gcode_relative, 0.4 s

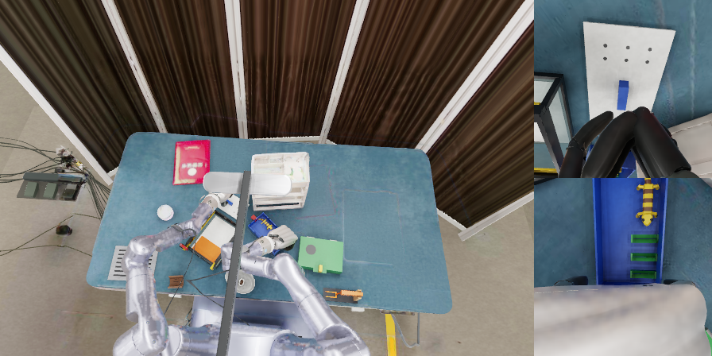R 371 -71 50, 6 20 -98, 73 -67 -9, 89, tips -19 79 134, -31 151 144, -31 74 86, -43 74 67, -58 71 57. L 542 151 42, -13 -31 -94, 92 -40 0, 20, tips 18 97 114, 44 111 140, 34 77 77, 47 83 63, 62 81 51. Camera 10 -39 1320, 45 3 -89, 8 -100 1

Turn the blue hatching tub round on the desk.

T1 G91 G1 X2.0 Y-2.5 Z-18.2 A0.0 B0.0 C-0.5 S94.0
T2 G91 G1 X0.0 Y0.0 Z0.0 A0.0 B0.0 C0.0 S24.8
